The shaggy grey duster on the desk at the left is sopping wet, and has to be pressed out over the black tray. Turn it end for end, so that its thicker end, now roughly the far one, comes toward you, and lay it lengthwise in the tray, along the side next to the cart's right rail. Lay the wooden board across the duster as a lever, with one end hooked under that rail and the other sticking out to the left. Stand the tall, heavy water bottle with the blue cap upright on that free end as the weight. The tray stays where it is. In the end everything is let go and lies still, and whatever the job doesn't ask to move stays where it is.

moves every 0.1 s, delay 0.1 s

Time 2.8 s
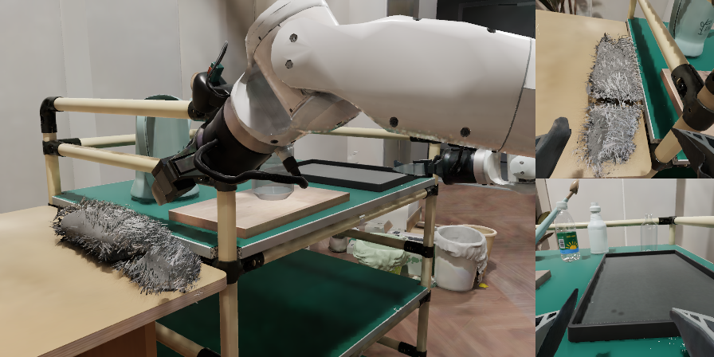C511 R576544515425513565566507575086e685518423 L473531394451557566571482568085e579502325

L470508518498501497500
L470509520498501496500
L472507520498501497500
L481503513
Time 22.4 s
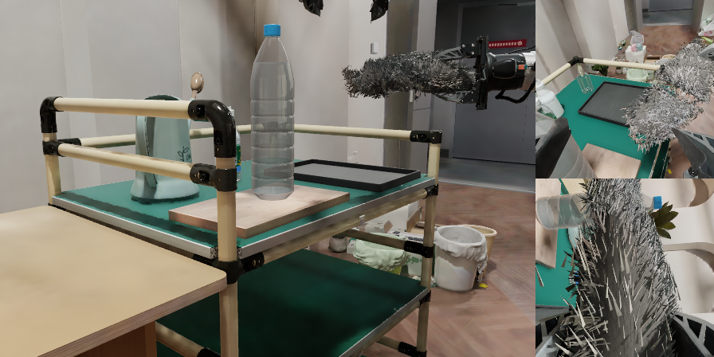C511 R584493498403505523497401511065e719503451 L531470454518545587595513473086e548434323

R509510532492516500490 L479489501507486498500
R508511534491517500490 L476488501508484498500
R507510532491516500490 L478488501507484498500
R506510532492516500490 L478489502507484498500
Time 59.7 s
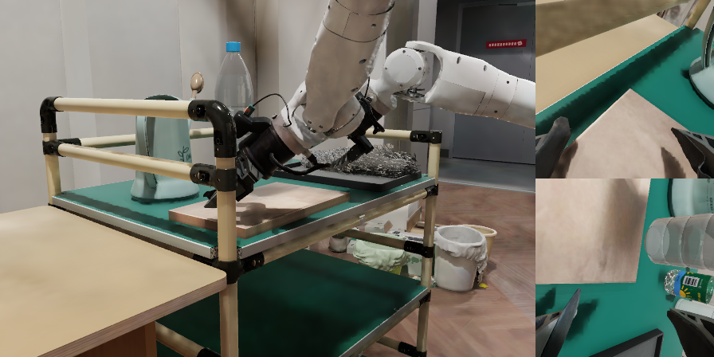C511 R524536504436570533439428532082e641508461 L474545448424561519505476597085e537448383

L499502498
L499501499
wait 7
R499502501 L499502499
R498505501 L498503499
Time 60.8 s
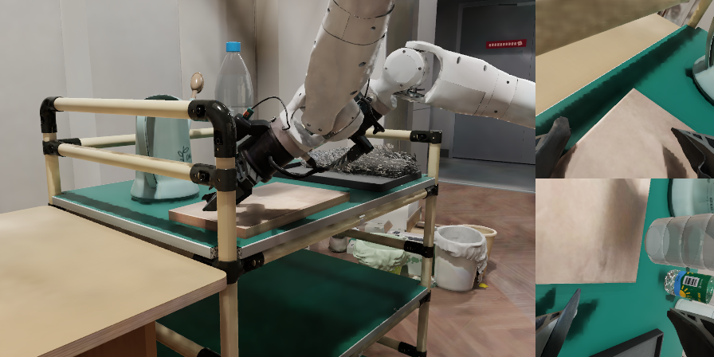C511 R524536504436569533439428532082e641508461 L473546447423561519505476597085e537449383

R496510502 L497506497
R495514503 L496508496
R495517504 L494510494
R494519505 L493511495
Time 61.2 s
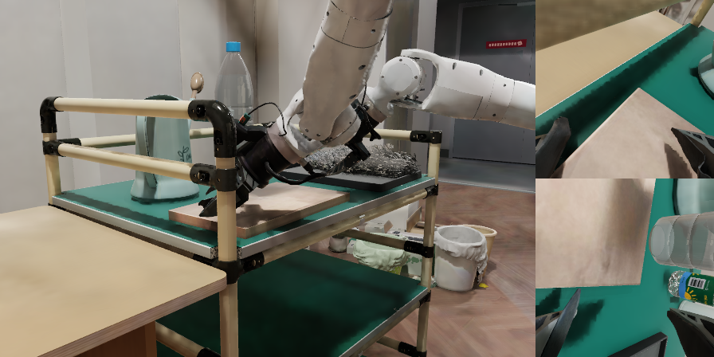C511 R523541505436569533439428532082e640508461 L472549446423561519505476597085e537449384

R494516503500499499500 L495510496
R495513501 L497507498
R495507499 L500504500499501500500
R496505497 L502502503
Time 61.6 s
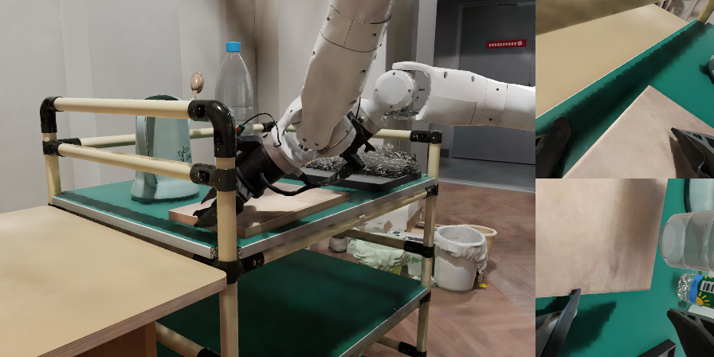C511 R521547506436570532438428532082e638507461 L470552445423561519505476597085e538450388

R499501499 L507501508500505499500
R502500502 L511501511500509499500
R507500507 L517500513500513500500
R511502511 L523500518500516500500e495500485
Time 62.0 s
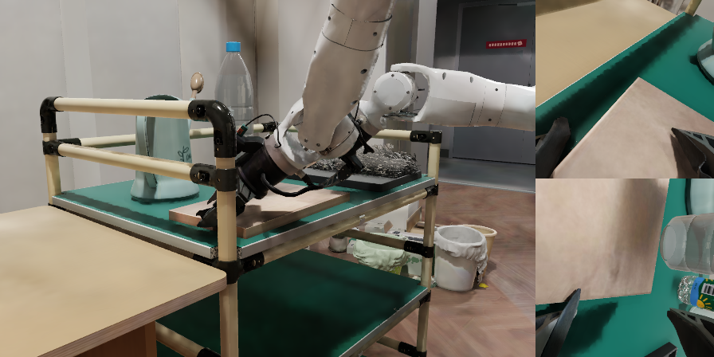C511 R521547506436570532438428531082e638507461 L472552448425561526514477596086e538449388

R514501513 L527501519500518499500e495500484
R514501512 L527502518501517498500
R515501511 L530502518500518498500
R516501509 L533503517500518498500
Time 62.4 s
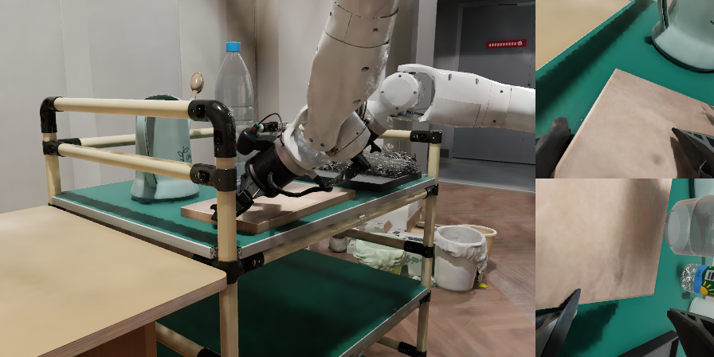C511 R526547511436570532438428531082e642508463 L481552454433561543537477590086e537448384

R517500505 L533503513500516498500
R517500501 L534502510500513498500
R518501495 L533502504500509498500
R519501490 L533501501501506498500
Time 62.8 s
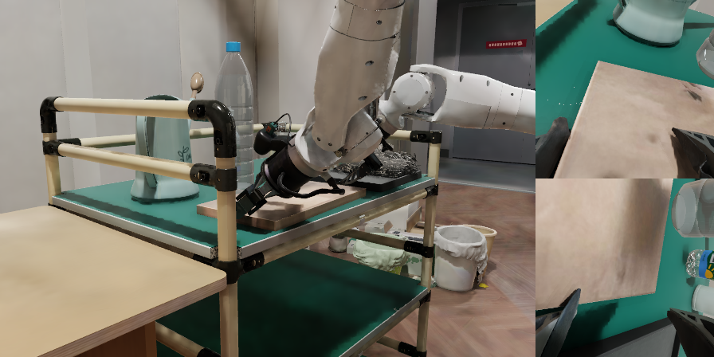C511 R533547514437570533438428532082e648511464 L490552457442561554553478582086e537445383

R518501486 L530501497501504498500e502490506
R515501484 L527501496500503498500e503490507
R512501485 L523500498
R509501486 L520500499
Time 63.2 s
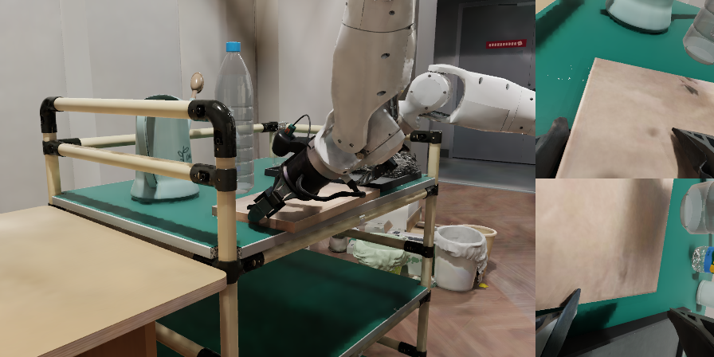C511 R541547511437570534438428532082e655514462 L498553454444561555555477581086e537442383

R506501488 L518500500
R504501488 L516500500
R503501488 L515500501
R503501488 L514500501
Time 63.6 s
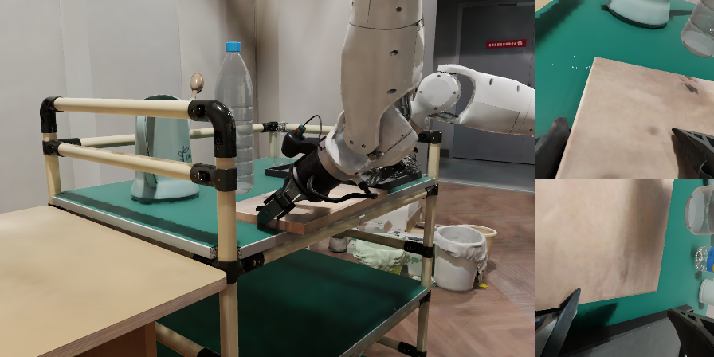C511 R544547509437570534438428532082e659515460 L502553451444562555555477581086e537441383

R503501488 L514499501
R503501488 L514499501
R500501490 L511499503
R498501492 L508499505
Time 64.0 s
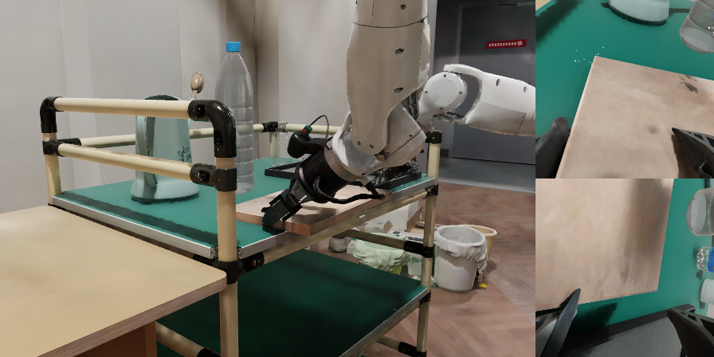C511 R546547507437570534438428532082e661516459 L504553450444562555555477581086e537440382

R497501492 L508499506
R497501492 L508499506
R497501492 L508499506
R497501492 L508499506
R497501492 L508499506
R497501492 L508499506
R497501492 L508499506
R497501492 L508499506
R497501492 L508499506
R497501492 L508499506
R497501492 L508499506
R498500494 L506499504
R500500495 L505498502
R503496497500498502500 L503492499
R506492499500498503500 L500487497
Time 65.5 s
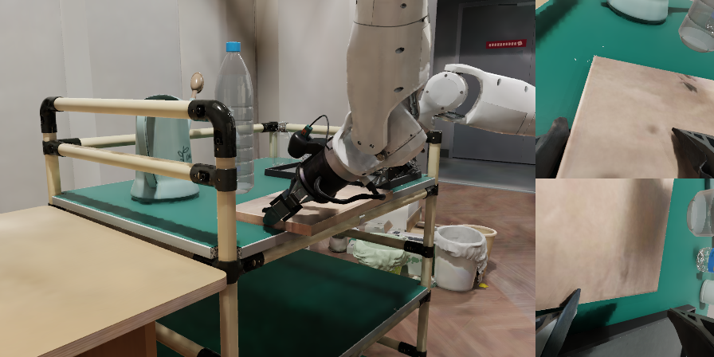C511 R546547507436569533438428532082e662516459 L504552449445562556555477580086e537439381

R511488495502498507500 L496474499
R516485492504498510500 L495466499501500501500
R513494492502498505500 L496474500
R513498488502498506500 L497476505501502503500
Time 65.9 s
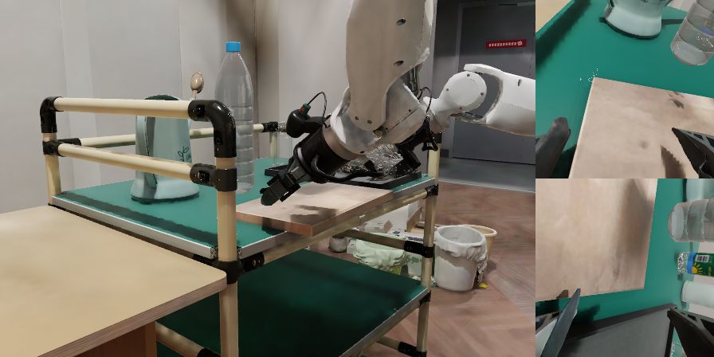C511 R550542504429562533445421527082e671518457 L503543449445561557556476579086e537432377

R515497481504497510500 L497471510501503504500
R519502477503497509500 L497466513502503504500
R518505476503497509495 L496468515502503505500
R518506474504497510495 L495468518503504506500e503488494
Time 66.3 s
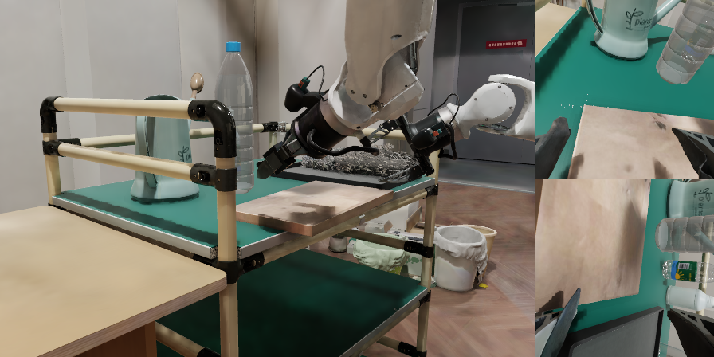C511 R555540497419549533455413521081e682519451 L502532452445557560560478577086e539426376

R520510471503497509500 L496467521503505506500e503490494
R512508481501498504500 L498480512502503503500
R506509481502498504493 L497479513502503504500
R502507476504498509493 L496474517503504506500
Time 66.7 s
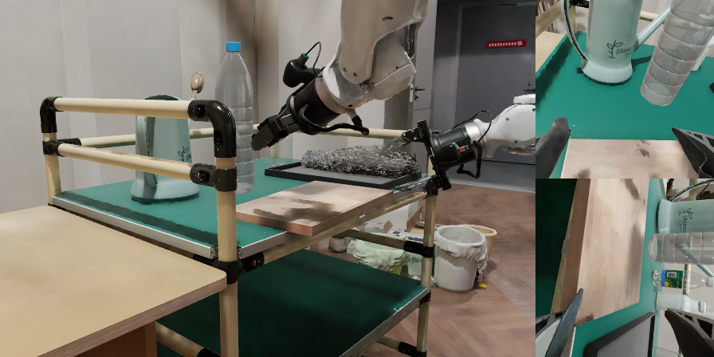C511 R560542488413538532466407516076e693517444 L500522458444552565566480572086e540422375

R504516469503497508500 L495466522503505507500
R503512481501498504500 L497478514502503504500
R496512481501498505492 L496477514503503504500e502495497
R490512475503498508492 L496473517503504506500
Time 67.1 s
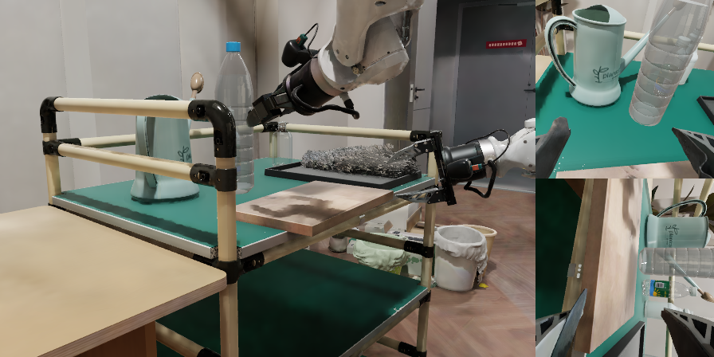C511 R561545480409526531476404510070e697517440 L499513465445546570571483568086e542418375

R489519468503497508500 L493465521504504507500
R494513480501498504500 L496478514502503504500
R491512482501498504493 L497478514502503504500
R486509477503498507493 L497473518502504506500
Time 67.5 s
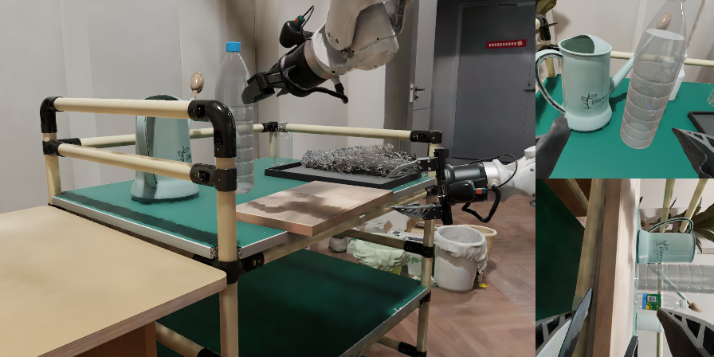C511 R557549471406516529485401506062e694518436 L497503470445539574576486564086e543416375

R483515470503497507500 L495465522504505507500e502495497
R490509482501498504500 L497478514503503504500e500499495
R489507486501499503500 L495478512502502504500
R485505483502499504500 L496473517502504506500
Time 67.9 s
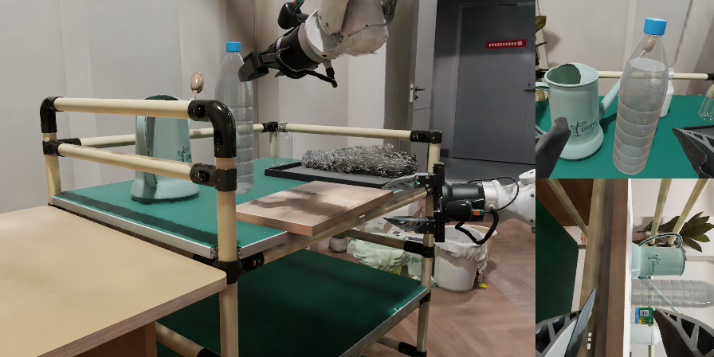C511 R552553462404507527494400503058e688519434 L496494477446533578580490559086e544414375

R481508477501498504500 L495464522504505507500
R489505487 L497479513502503504500
R493503492501499501495 L495481516502503504495
R493502493501500501495 L493478523503504505495
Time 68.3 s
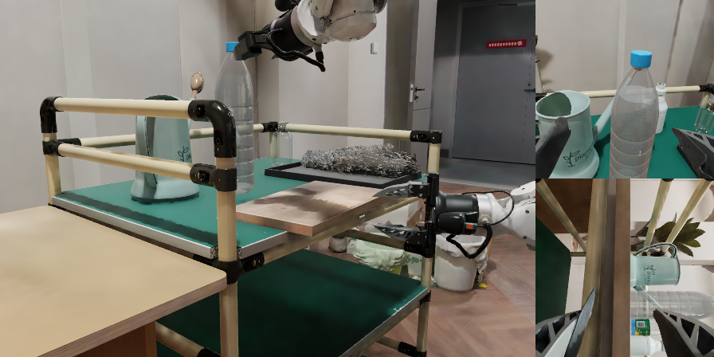C511 R547554456403502526499400501057e682520432 L494484483448527581583494555085e545413376

R491502491 L491477525503504506500
R495501495 L491486522502503504492
R498500499 L492492520501502503492e496511508
L493495517501502502495e496511507
